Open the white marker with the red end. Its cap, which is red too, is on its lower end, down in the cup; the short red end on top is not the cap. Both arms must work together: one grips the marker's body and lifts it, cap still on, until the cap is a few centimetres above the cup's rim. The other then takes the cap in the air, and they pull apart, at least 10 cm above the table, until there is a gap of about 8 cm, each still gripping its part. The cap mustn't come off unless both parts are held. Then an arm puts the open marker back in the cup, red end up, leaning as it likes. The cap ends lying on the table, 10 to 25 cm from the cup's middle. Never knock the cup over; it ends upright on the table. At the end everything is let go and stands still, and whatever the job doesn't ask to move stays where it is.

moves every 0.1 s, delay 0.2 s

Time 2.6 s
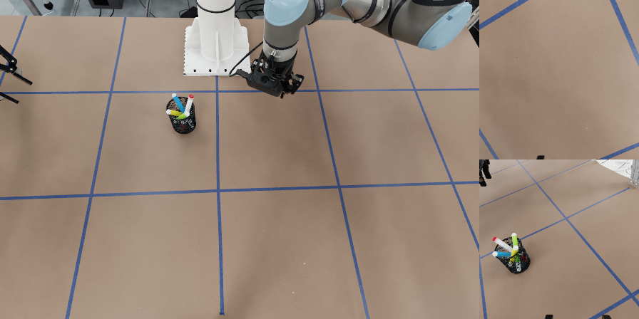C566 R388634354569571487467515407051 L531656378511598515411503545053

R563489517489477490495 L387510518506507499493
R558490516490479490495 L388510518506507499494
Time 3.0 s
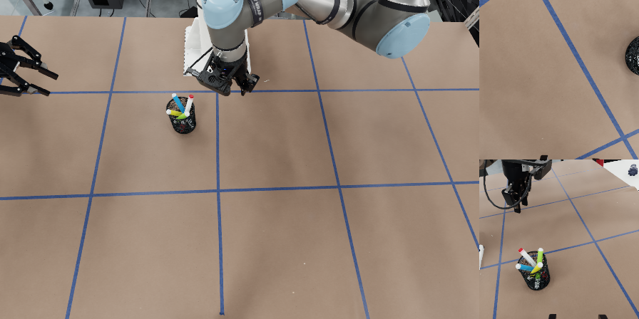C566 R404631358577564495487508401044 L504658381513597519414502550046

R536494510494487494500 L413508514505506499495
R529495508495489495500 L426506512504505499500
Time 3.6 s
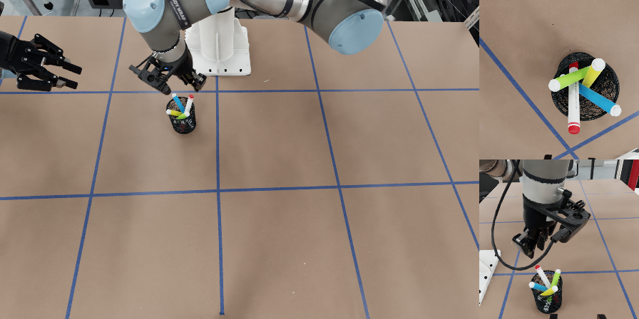C566 R417629361582558503504500400043 L474661386516596524417500556039

R503499501 L492500502
R502499501 L495500501
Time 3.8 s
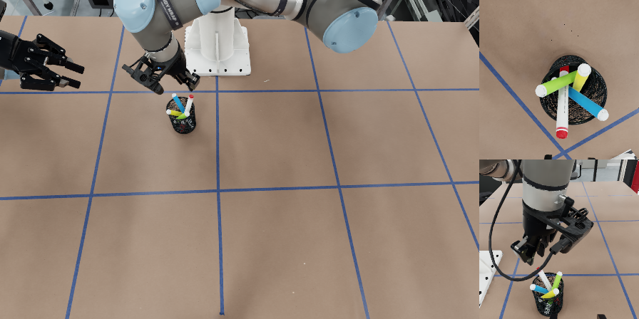C566 R417629361582558504504500400043 L472662386516596524417500556039

L497500501
L498499500
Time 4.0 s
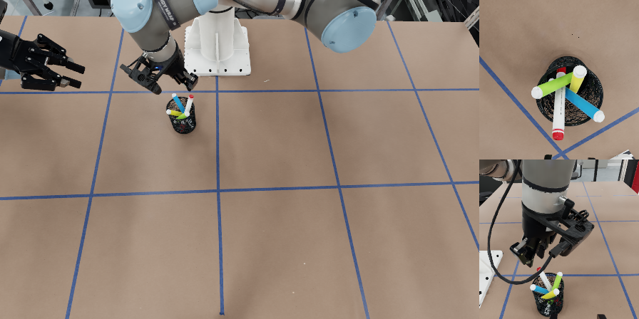C566 R417629361582558504505500400043 L471662386516596524417500556039

hold
hold
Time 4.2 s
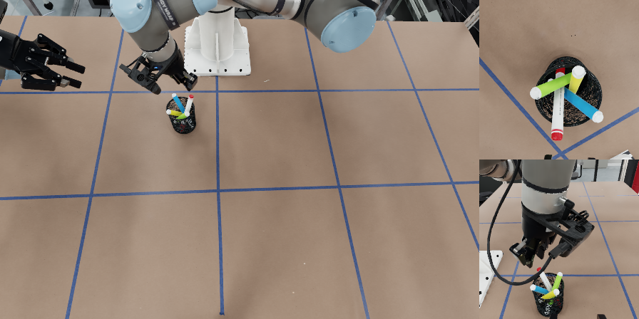C566 R417628361582558504505500400043 L471662386516596524417500556039

hold
hold
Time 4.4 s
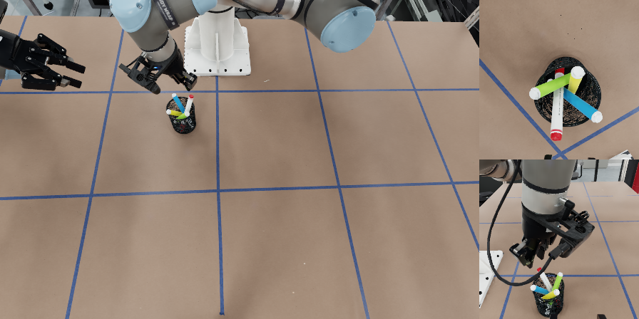C566 R418628361582558504505500400043 L471662386516596524418499557039

hold
L502506497
L503511494500501500500
L506523491500502500500
L509534488500504499500
L511539491500503499500
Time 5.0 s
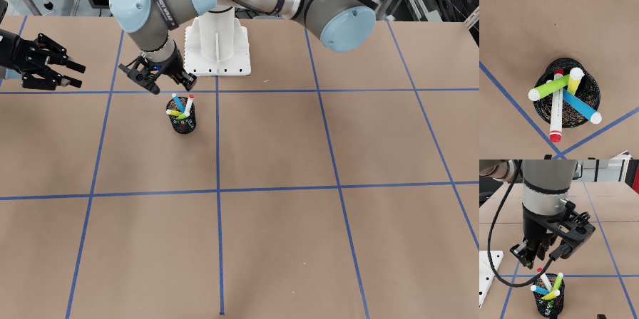C566 R418628361582558504505500400043 L471663386516596524418499557039

L511540494
L510536498
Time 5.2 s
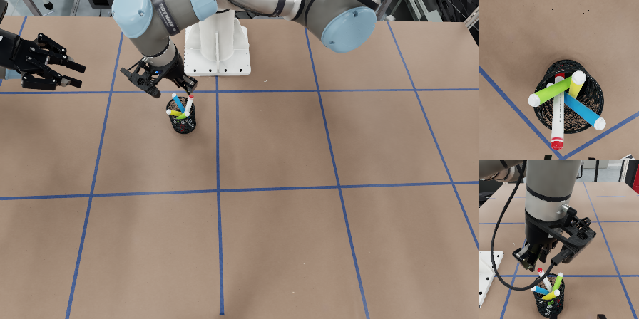C566 R418628361582558504505500400043 L472668384516596524419499559039

L508531502
L506523503
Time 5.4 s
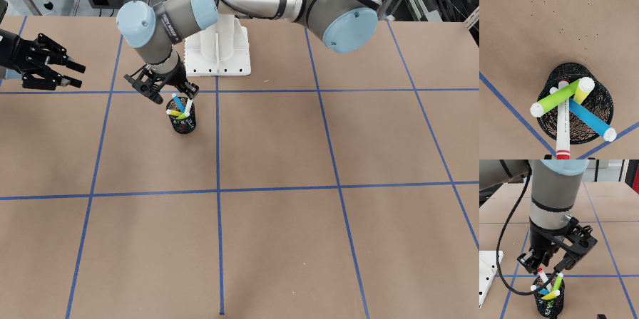C566 R418628361582558504505500400043 L473672384517596523420500559039

L504516502
L503510501500500500461
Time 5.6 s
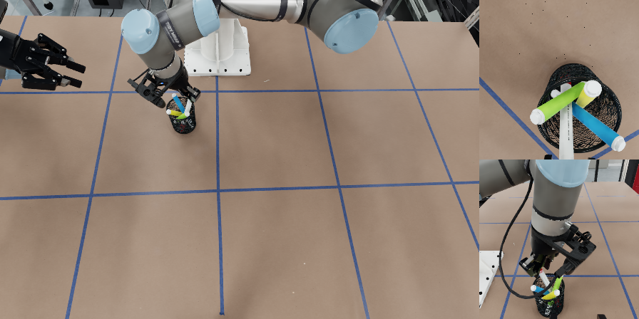C566 R418628361582558504505500400043 L473675384517596523420500560039

L503507501500500500461
L503504501500500500461
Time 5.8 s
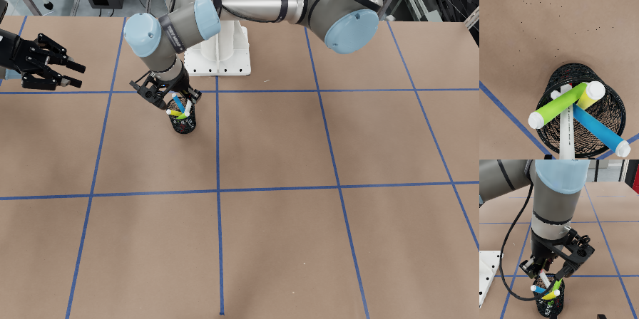C566 R418628361582558504505500400043 L473676384517596523420499560039

L502503501
L502502500500500500472
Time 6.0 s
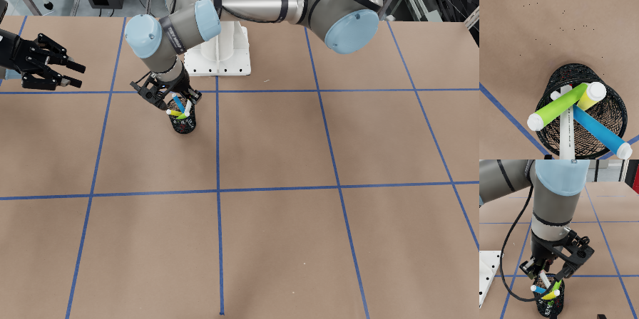C566 R418628361582558504505500400043 L474677385517596523420499560022

L501501500500500500484
L501501500500500500484
